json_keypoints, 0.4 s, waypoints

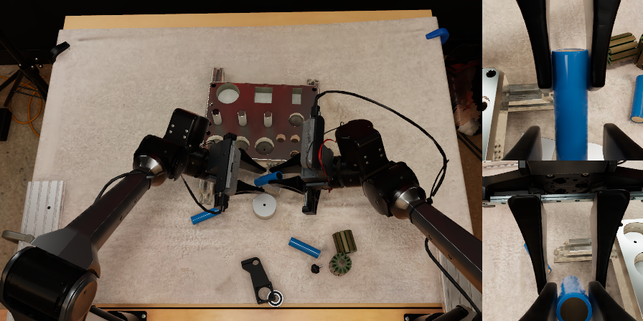R 272 -9 152, 10 88 -46, 99 -11 0, 18. L 275 26 126, -9 -83 -55, -99 11 1, 35. Camera -22 7 992, 36 6 -93, 1 -100 -6
{"right": {"points": [260.1, -114.8, 207.7, 253.1, -6.8, 152.5, 290.7, -11.0, 152.5]}, "left": {"points": [286.4, 126.2, 191.3, 248.1, 29.2, 126.0, 302.3, 23.4, 125.5]}}

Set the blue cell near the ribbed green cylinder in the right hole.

{"right": {"points": [279.1, -131.6, 239.2, 281.1, -33.8, 169.1, 300.8, -36.8, 168.2]}, "left": {"points": [268.2, 156.0, 231.5, 240.3, 76.0, 142.1, 295.8, 77.6, 140.7]}}
